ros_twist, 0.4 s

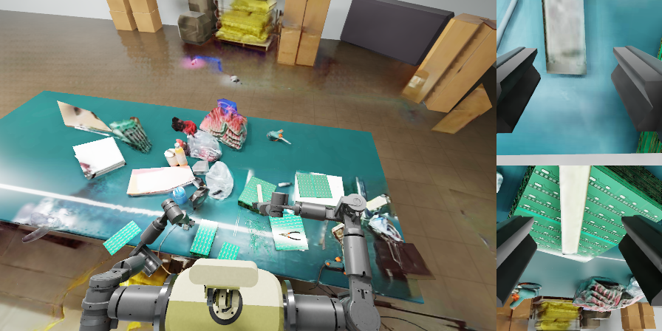R 545 -128 166, 60 12 -79, -19 98 0, 55. L 431 320 51, 13 -1 -99, -6 -100 0, 48. Camera -65 -49 1236, 64 1 -77, 5 -100 2

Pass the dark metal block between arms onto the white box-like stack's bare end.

right_twist: {linear: {x: 0.000, y: 0.000, z: 0.000}, angular: {x: 0.00, y: 0.00, z: 0.00}}
right_gripper: {position: 0.056}
left_twist: {linear: {x: -0.004, y: 0.005, z: -0.012}, angular: {x: 0.00, y: 0.00, z: 0.00}}
left_gripper: {position: 0.051}
